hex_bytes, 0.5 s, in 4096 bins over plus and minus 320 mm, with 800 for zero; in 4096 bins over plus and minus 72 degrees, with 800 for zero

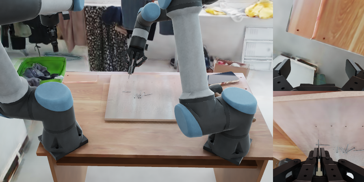R -27 760 1186, -25 69 -68, 97 14 -21, 4. L -358 626 1174, 1 100 0, 29 0 -96, 85. Camera 837, 0 60 80, 100 0 0

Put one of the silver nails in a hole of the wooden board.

81D7FA8127F7800818FFF800800800800800800000
